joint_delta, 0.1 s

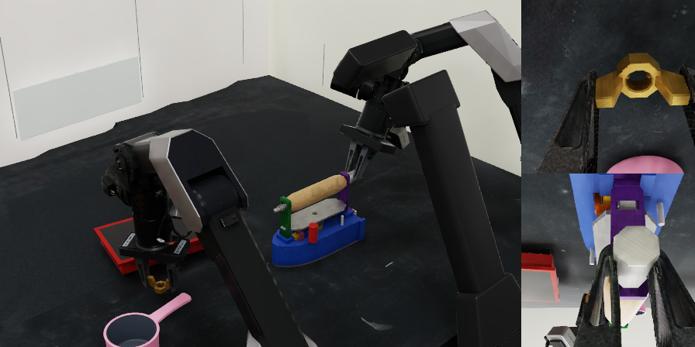R joints 34 94 -94 53 7 124, 322 -123 127, 4 44 -90, -100 7 -1, 20. L joints -5 108 -109 64 1 52, 398 279 40, -1 -4 -100, -85 -52 3, 46. Camera -491 881 843, 64 -60 -49, -68 -73 0

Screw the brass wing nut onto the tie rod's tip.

R500500500500500500490 L519458550457436440485
